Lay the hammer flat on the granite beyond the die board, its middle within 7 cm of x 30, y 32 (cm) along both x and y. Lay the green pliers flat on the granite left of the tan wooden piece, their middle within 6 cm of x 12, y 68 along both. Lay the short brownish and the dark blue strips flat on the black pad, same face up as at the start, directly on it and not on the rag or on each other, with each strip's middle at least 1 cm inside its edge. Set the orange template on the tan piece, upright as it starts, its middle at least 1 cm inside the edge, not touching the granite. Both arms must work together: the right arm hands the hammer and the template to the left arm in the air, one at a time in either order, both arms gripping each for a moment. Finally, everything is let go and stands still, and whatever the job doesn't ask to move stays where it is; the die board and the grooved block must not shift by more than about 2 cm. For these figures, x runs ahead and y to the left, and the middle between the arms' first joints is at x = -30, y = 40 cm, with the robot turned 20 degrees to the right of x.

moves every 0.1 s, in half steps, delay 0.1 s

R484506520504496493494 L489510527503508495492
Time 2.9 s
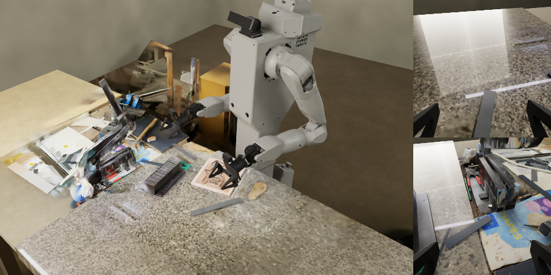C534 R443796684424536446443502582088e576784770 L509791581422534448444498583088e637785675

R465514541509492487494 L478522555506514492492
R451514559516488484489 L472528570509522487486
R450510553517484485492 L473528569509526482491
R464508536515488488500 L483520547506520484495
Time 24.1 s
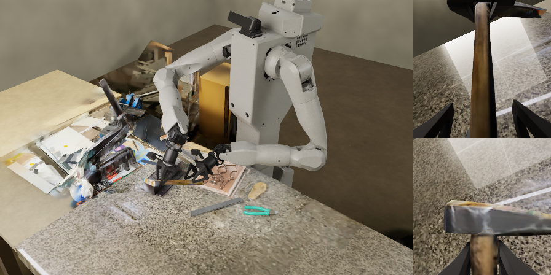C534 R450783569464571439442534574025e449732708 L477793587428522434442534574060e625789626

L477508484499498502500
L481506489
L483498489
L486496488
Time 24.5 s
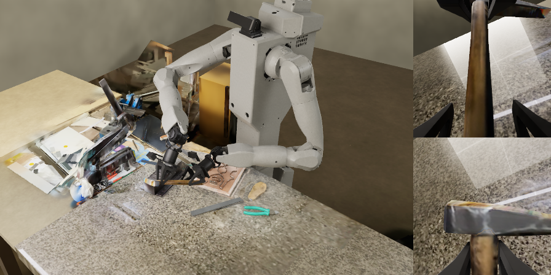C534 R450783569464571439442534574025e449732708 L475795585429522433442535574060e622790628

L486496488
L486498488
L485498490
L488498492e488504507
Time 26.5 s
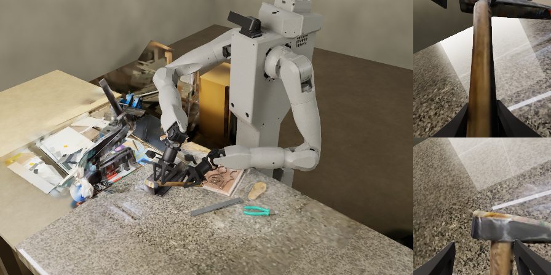C534 R449780569464570438442535573057e449731709 L472797583428524434443535574027e619790628

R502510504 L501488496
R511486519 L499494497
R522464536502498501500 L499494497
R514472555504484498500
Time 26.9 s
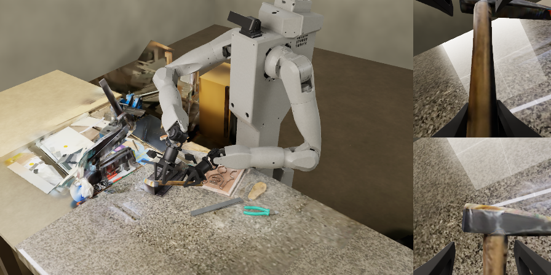C534 R453779572465571439441534573057e448730712 L472796583428523434443535574027e619790628

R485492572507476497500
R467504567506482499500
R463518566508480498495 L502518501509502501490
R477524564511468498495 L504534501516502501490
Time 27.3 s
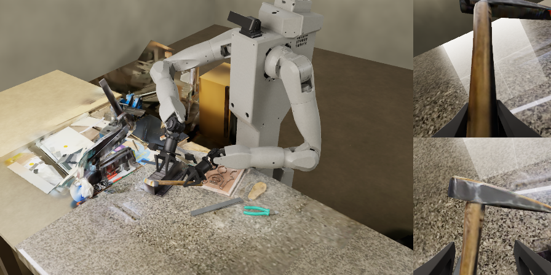C534 R451780585480575437428532561054e443727725 L472797582428523435443532575027e619790628

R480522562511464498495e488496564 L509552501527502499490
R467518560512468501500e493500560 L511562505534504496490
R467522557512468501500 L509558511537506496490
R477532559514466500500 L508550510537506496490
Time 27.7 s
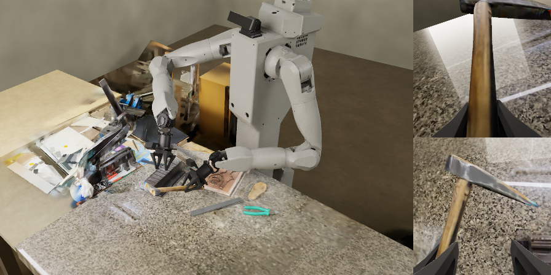C534 R450785596497580441414528542051e441724734 L473806582427538444445516582027e620790630

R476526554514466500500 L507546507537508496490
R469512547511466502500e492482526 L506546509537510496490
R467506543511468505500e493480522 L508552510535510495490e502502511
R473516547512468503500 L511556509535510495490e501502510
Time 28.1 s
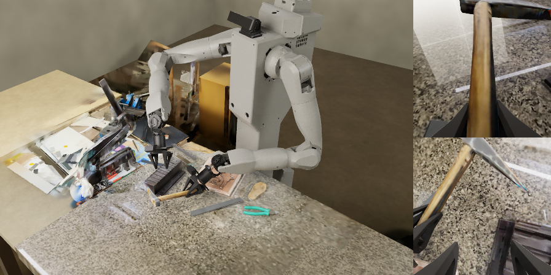C534 R447788604510584447406525523051e439721738 L474813582425550456449499586027e621791631

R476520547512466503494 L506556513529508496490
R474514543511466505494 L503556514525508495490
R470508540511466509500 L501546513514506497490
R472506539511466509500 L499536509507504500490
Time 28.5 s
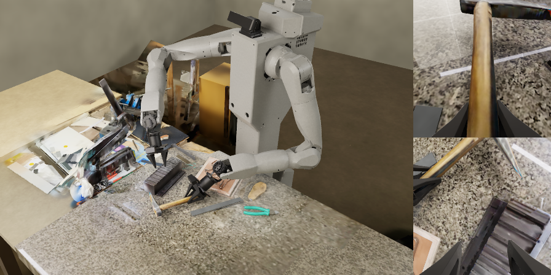C534 R445795615521590461402521496045e438715740 L476823582426558467452488587027e620791632

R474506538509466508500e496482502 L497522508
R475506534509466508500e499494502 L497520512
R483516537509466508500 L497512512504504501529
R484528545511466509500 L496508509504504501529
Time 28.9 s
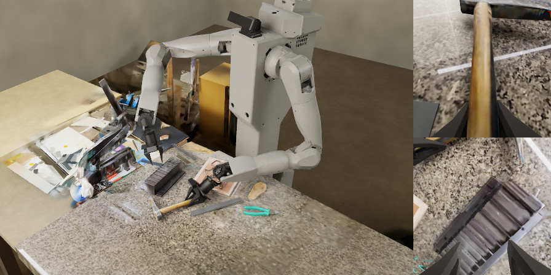C534 R441797622524593472405517475045e437711739 L476825582425557467452488587029e620791632

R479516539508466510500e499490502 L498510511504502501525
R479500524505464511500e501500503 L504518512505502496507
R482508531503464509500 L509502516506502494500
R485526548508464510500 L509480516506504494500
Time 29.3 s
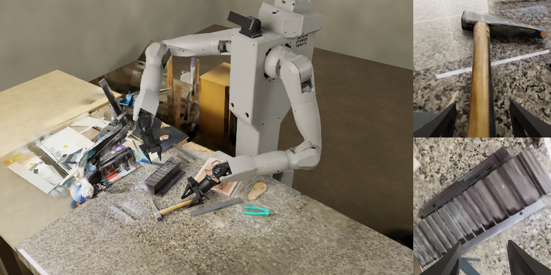C534 R438800630523596483413512452045e436709740 L474822582424556467453487587055e620791631

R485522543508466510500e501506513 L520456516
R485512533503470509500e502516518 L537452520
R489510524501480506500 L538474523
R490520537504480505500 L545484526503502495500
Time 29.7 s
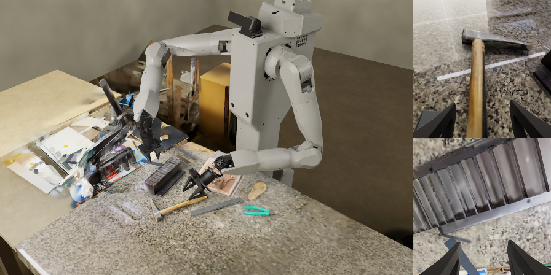C534 R435803637518598492424508435045e436710741 L478809584423555467453487587055e623790632

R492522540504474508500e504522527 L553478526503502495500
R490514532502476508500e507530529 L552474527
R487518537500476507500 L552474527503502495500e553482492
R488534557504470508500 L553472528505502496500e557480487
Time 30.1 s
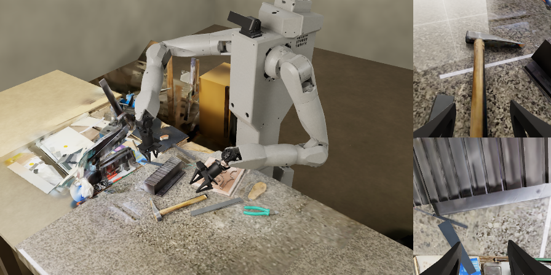C534 R432807643513599496437505423045e437712745 L486802587424555466452486587055e631788633

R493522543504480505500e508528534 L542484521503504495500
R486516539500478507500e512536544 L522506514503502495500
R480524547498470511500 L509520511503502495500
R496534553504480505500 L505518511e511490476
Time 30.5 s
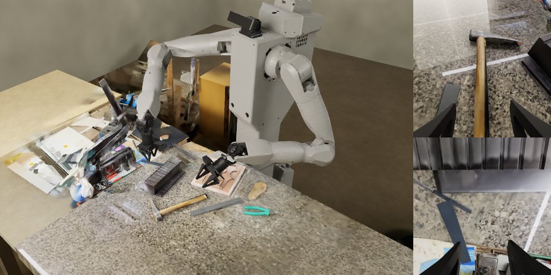C534 R429812653506600500454502411045e438716752 L491798588424556466452487587055e637786631

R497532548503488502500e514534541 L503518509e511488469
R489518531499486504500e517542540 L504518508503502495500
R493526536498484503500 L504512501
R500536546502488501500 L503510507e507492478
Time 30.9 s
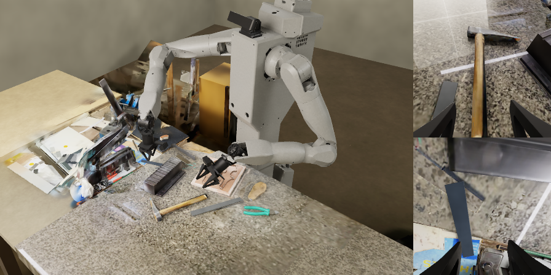C534 R427815657502600499463500407045e440720757 L492799589424557467452487587055e638785628

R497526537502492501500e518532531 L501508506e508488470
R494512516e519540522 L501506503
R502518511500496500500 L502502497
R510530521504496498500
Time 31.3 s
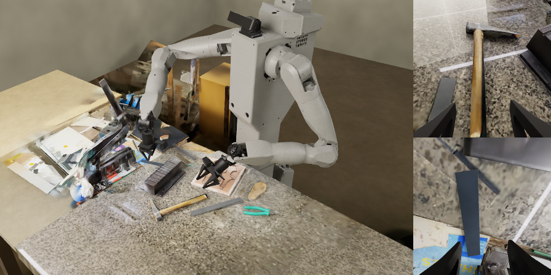C534 R426818660500600499466499406045e443725761 L492800590425558468453487587055e639784626

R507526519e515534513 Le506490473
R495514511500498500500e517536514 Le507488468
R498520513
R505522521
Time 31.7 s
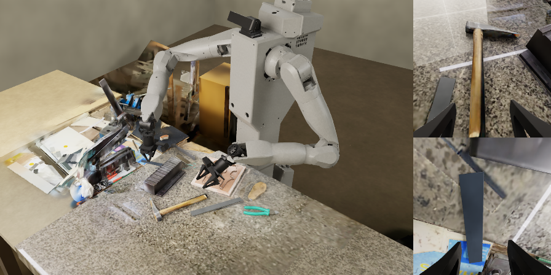C534 R427822662501600499468500405045e445730763 L492801590425558468453487587055e639783623

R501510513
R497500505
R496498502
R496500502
